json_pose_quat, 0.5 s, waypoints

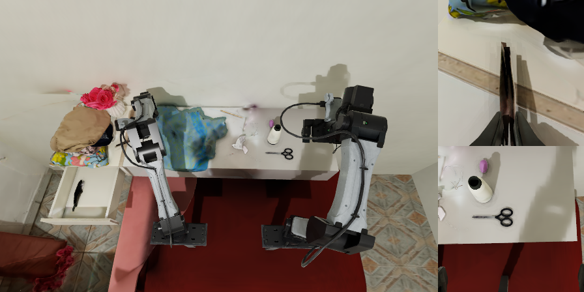R 276 -254 419, 46 2 -89, -1 -100 -2, 98. L 392 466 142, -31 65 -69, 91 42 -1, 11. Camera -106 47 1062, 46 2 -89, 3 -100 -1
{"right": {"position": [0.276, -0.254, 0.419], "rotation": [0.009, -0.971, 0.006, -0.238], "gripper": 0.098}, "left": {"position": [0.392, 0.466, 0.142], "rotation": [0.331, -0.497, -0.775, -0.208], "gripper": 0.011}}

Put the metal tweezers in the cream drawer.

{"right": {"position": [0.276, -0.254, 0.420], "rotation": [0.009, -0.971, 0.006, -0.239]}, "left": {"position": [0.398, 0.465, 0.169], "rotation": [0.310, -0.479, -0.788, -0.233], "gripper": 0.004}}
